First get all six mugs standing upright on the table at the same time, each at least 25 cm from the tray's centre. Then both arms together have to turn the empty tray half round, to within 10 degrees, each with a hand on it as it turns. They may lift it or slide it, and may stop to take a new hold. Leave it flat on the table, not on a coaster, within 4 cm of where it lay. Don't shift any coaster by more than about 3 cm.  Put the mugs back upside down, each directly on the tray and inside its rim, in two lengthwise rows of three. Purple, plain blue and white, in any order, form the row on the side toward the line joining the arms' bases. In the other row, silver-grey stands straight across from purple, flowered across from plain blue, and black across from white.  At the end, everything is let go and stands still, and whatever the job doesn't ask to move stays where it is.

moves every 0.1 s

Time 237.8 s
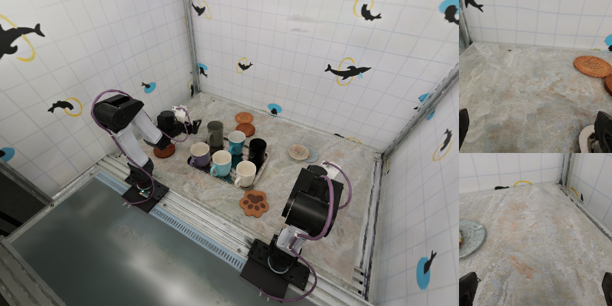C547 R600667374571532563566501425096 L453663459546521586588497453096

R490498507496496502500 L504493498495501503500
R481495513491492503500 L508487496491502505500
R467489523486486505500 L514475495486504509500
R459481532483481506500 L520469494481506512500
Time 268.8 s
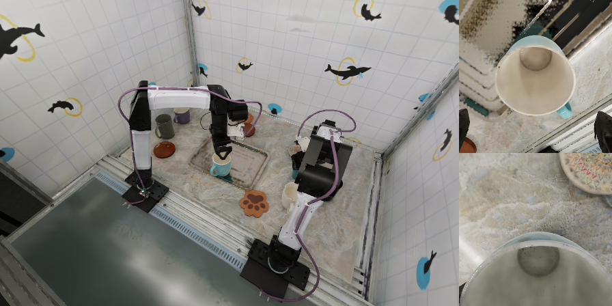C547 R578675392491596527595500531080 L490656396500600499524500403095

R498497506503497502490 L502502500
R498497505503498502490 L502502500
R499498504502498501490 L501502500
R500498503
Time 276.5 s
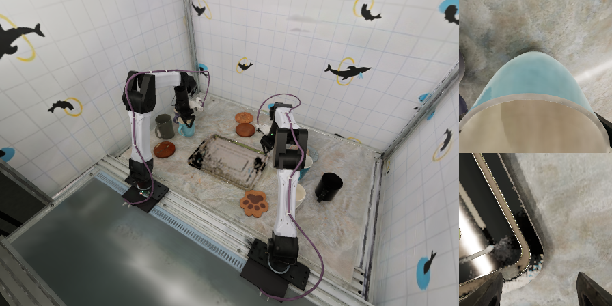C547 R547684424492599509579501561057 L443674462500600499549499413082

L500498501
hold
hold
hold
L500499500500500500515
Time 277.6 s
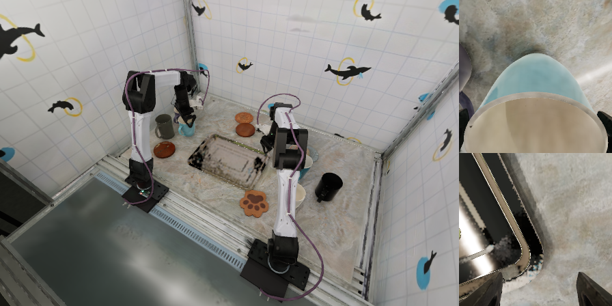C547 R547684424492599509579501561057 L443672463500600500549500413095

L499472497
L499454495499498501500
L499444491499496501500
L499458475497486501500
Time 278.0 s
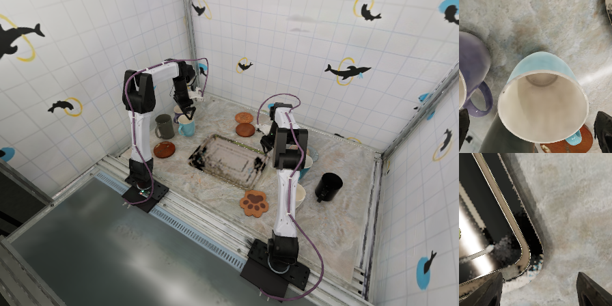C547 R547684424492599509579501561057 L444660465502600503551502414095

L499475461495476501500
L500488452495469501500
L504494449496465501500
L506497452498463501500
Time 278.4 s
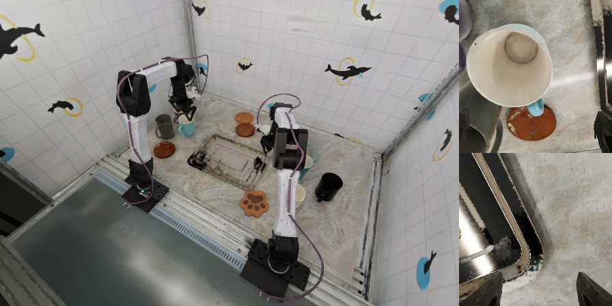C547 R547684424492599509579501561057 L444657453500600499572499431095

L506498455499461500500
L506501459501460500500
L507503461502460499500
L509507464503460499496
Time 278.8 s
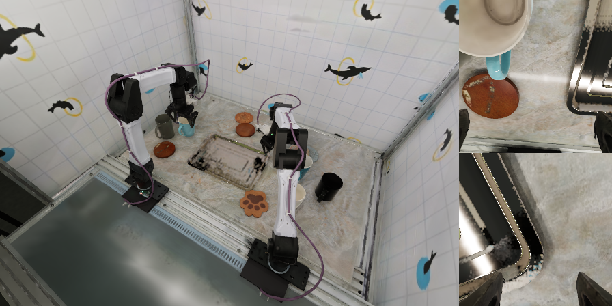C547 R547684424492599509579501561057 L445658439498600496592500461095

L509510465504460499500
L510514466504459499489
L509517466504459498491
L509520467504458498487
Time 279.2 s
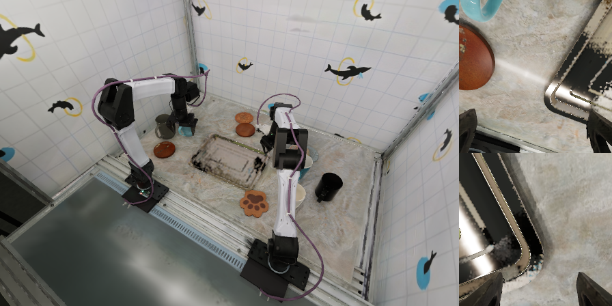C547 R547684424492599509579501561057 L447663427498600496600502496082

L509522467504458498491
L511524467504459498487
L511525468504459498491
L511526468504458497487
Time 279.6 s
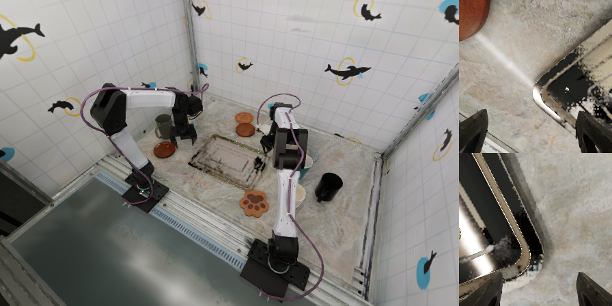C547 R547684424492599509579501561057 L448671415497600497595504531065

L510526468504458497491
L509529477504467497494
L508533487503476496500
L507523497503484496500
